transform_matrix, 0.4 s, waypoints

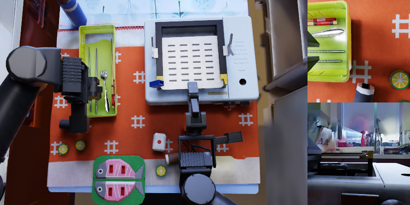R 411 -83 113, 100 4 0, 0 -1 -100, 3. L 402 221 43, 1 0 -100, -5 100 0, 15. Camera 230 11 843, 19 2 -98, 1 -100 -2
right matrix: 0.036 -0.001 0.999 0.411 -0.999 -0.008 0.036 -0.083 0.008 -1.000 -0.001 0.113; gripper: 0.003
left matrix: -0.999 -0.051 0.012 0.402 -0.051 0.999 -0.001 0.221 -0.012 -0.002 -1.000 0.043; gripper: 0.015

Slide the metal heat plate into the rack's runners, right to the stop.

right matrix: 0.042 -0.004 0.999 0.417 -0.999 0.000 0.042 -0.084 0.000 -1.000 -0.004 0.112; gripper: 0.000
left matrix: -0.999 -0.051 0.012 0.401 -0.051 0.999 -0.001 0.221 -0.012 -0.002 -1.000 0.043
